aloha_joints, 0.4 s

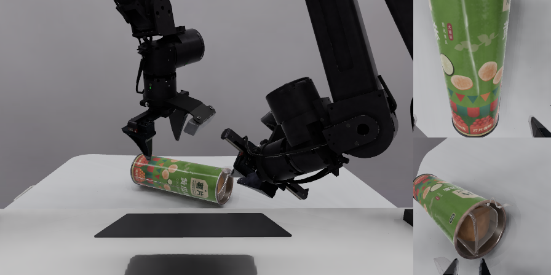R joints 57 116 8 81 19 55, 219 -69 67, 71 51 -49, 10 -76 -64, 16. L joints -42 109 71 -39 -13 79, 310 68 103, 26 1 -97, -84 50 -22, 88. Camera -319 -10 267, 97 -1 -23, -1 -100 0
[-0.732, 1.897, 1.235, -0.678, -0.221, 1.373, 1.00, 0.987, 2.028, 0.135, 1.410, 0.332, 0.954, 0.18]

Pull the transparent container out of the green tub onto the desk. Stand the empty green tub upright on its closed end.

[-0.707, 1.981, 1.209, -0.549, -0.199, 1.414, 1.00, 0.942, 2.120, 0.205, 1.436, 0.292, 0.920, 0.18]
